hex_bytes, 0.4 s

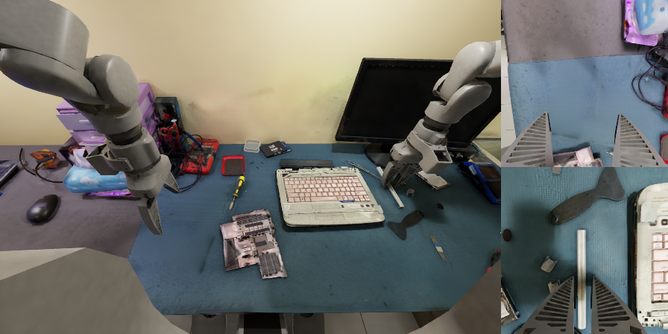R 487 552 456, 0 100 0, -100 0 2, 28. L -221 455 289, 0 100 0, 8 0 100, 114. Base. Head 0 44. Camera 571, 0 72 70, 100 1 0

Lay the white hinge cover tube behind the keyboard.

8057EA80980A7FC7F9DE38008008008008008000A0800800800800800
